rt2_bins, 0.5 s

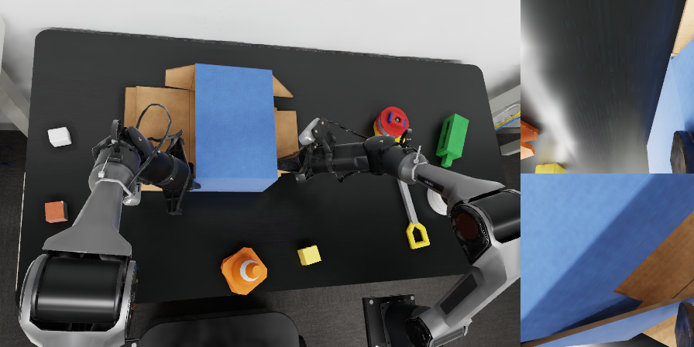R 365 -82 53, 13 73 -67, 61 -59 -53, 0. L 329 116 72, -8 -53 -84, 99 -13 -1, 3. Camera 163 197 850, 22 -27 -94, -12 -96 25

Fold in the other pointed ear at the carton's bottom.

0 168 109 144 134 126 120 255 128 128 128 128 128 128 255
